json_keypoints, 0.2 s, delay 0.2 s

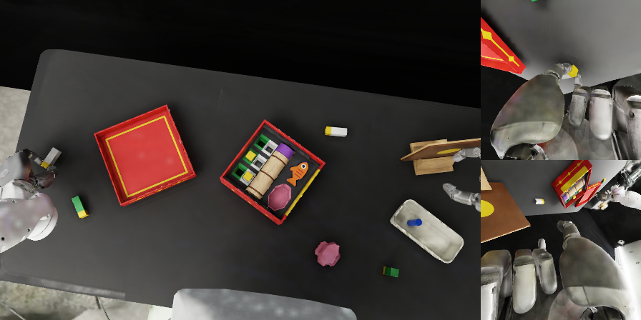R 454 -332 238, 15 62 -77, -97 23 0, 47, tips -54 -66 198, -50 -123 198, -26 -77 96, -8 -80 90, 10 -87 79. L 349 540 28, 25 -6 -97, 28 96 1, 15, tips -44 83 191, -43 107 191, -25 79 99, -6 81 93, 14 87 84. Camera 257 46 1030, 19 3 -98, 18 -98 0
{"right": {"points": [436.8, -406.9, 330.5, 486.9, -339.8, 238.3, 421.7, -324.3, 238.5], "thumb": [-53.6, -66.3, 198.2], "index": [-50.4, -123.4, 198.3], "middle": [-26.4, -77.1, 95.7], "ring": [-8.4, -80.3, 90.1], "little": [9.8, -86.6, 79.1]}, "left": {"points": [318.8, 547.7, 144.3, 353.7, 556.8, 28.5, 343.9, 523.0, 28.2], "thumb": [-44.0, 83.3, 190.7], "index": [-43.2, 106.8, 191.5], "middle": [-24.7, 79.2, 98.6], "ring": [-5.5, 81.1, 93.2], "little": [13.8, 86.8, 83.6]}}

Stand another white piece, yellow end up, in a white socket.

{"right": {"points": [436.7, -407.3, 330.5, 487.7, -340.2, 238.4, 421.0, -324.3, 238.6], "thumb": [-53.5, -66.8, 198.1], "index": [-50.1, -122.6, 198.2], "ring": [-8.3, -80.2, 90.3]}, "left": {"points": [319.7, 547.7, 168.8, 352.7, 549.5, 53.0, 347.1, 530.3, 52.9], "index": [-43.2, 106.6, 191.4]}}
